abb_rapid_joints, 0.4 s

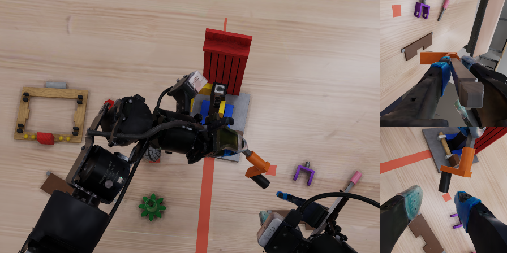R joints -17 69 -47 121 4 -17 -10, 190 -102 167, 64 50 -58, 77 -47 44, 32. L joints -19 -10 22 79 -74 14 70, 280 -48 160, 6 -83 -55, 6 -54 84, 8. Camera 45 9 909, 33 3 -94, 9 -100 0
T_ROB_R: MoveAbsJ [-17.5,68.9,-47.0,121.3,4.0,-16.5,-9.7], vmax, fine, tool0;
T_ROB_R: g_MoveTo 31.8;
T_ROB_L: MoveAbsJ [-18.7,-9.7,21.6,78.7,-73.9,14.5,70.5], vmax, fine, tool0;
T_ROB_L: g_MoveTo 7.9;

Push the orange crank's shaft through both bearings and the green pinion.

T_ROB_R: MoveAbsJ [-13.9,59.7,-44.6,111.0,11.4,-15.9,0.8], vmax, fine, tool0;
T_ROB_R: g_MoveTo 31.5;
T_ROB_L: MoveAbsJ [-18.7,-9.5,21.5,78.7,-73.9,14.4,70.6], vmax, fine, tool0;
T_ROB_L: g_MoveTo 0.0;
